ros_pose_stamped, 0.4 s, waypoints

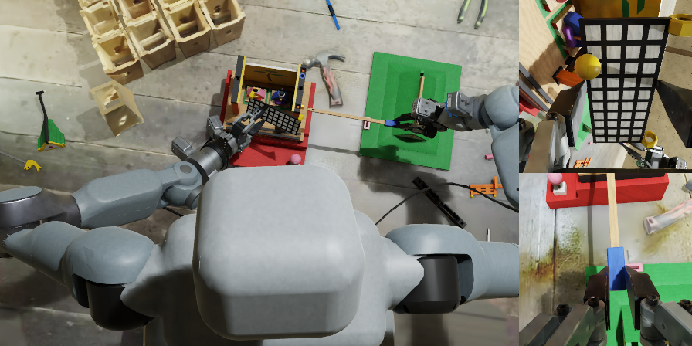R 358 -337 190, 12 59 -80, 98 -20 0, 14. L 388 -6 201, 63 -65 -41, 40 -17 90, 58. Camera 13 18 1544, 17 -1 -99, -3 -100 0
right_pose: {position: {x: 0.3583, y: -0.3374, z: 0.1896}, orientation: {x: -0.736, y: -0.598, z: -0.247, w: 0.201}}
right_gripper: {position: 0.0140}
left_pose: {position: {x: 0.3878, y: -0.0055, z: 0.2012}, orientation: {x: 0.749, y: 0.380, z: 0.161, w: 0.519}}
left_gripper: {position: 0.0577}

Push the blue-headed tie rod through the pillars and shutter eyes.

right_pose: {position: {x: 0.3624, y: -0.3301, z: 0.1861}, orientation: {x: -0.734, y: -0.600, z: -0.246, w: 0.202}}
right_gripper: {position: 0.0000}
left_pose: {position: {x: 0.3650, y: 0.0111, z: 0.1586}, orientation: {x: 0.681, y: 0.445, z: 0.261, w: 0.520}}
left_gripper: {position: 0.0171}
